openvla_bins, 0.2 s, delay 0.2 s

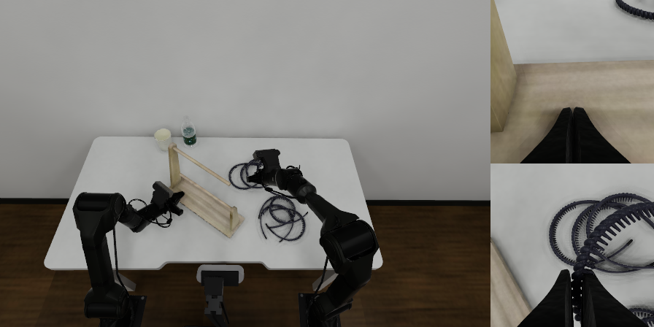R 47 44 965, -35 1 94, 93 -11 35, 8. L -258 125 1078, 53 -33 78, 80 51 -33, 0. Camera 982, 2 -57 -82

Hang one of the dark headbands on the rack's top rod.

112 138 93 157 114 151 0 128 128 128 127 128 127 0
